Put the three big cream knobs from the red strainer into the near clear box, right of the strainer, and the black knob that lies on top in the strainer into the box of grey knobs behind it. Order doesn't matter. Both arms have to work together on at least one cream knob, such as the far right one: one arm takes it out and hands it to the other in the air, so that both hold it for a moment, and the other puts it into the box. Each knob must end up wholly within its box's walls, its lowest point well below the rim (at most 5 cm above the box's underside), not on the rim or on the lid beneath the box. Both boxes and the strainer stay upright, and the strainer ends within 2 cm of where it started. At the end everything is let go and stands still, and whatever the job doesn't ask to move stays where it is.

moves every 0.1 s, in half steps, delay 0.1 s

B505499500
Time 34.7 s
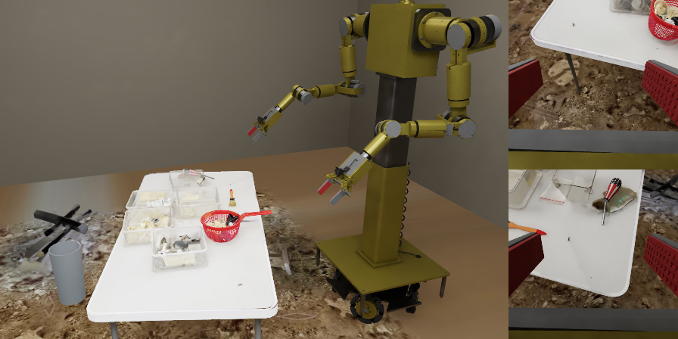C520 R487667820431569478466495594085e618608871 L560665620431567475465499594084e695608664 E500548

L495494502 B510498499
L495494502 B515498499
L496494500 B518497499
L497496501 B519496499
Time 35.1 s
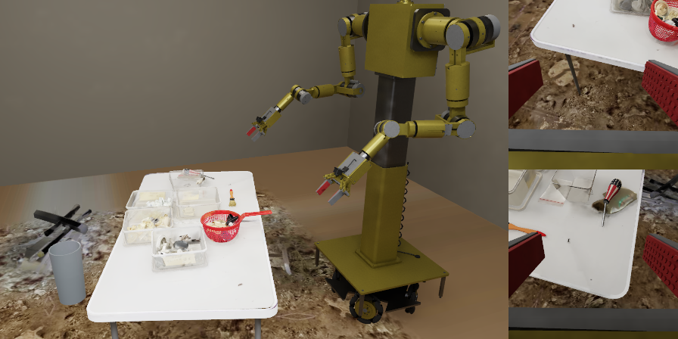C520 R484667819431569478466495594085e616608871 L558665619431567474465499594084e693608664 E500548

L497496501 B519496499
L498496499 B519496498
B519496498
B519496499
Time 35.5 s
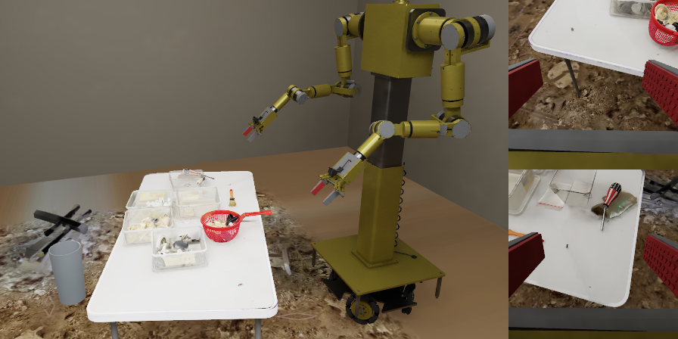C520 R480667819431569478466495594085e611608870 L553665618431567474465499594084e688608663 E500548

B519496499
B520496498
B520495498
B520495498
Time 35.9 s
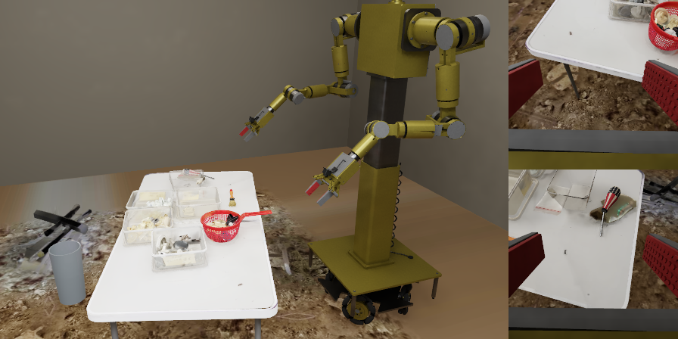C520 R475667818431569478466495594085e606608869 L547665618431567475465499594084e683608662 E500548

B520495498
B519496498
B519496498
B519496499
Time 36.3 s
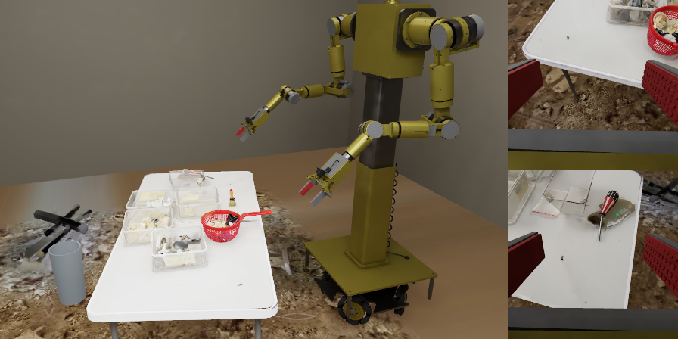C520 R470667818431569479466495594085e602608868 L542665617430567475466499594084e677608661 E500548

B519496499
B519496498
B519496498
B519496498
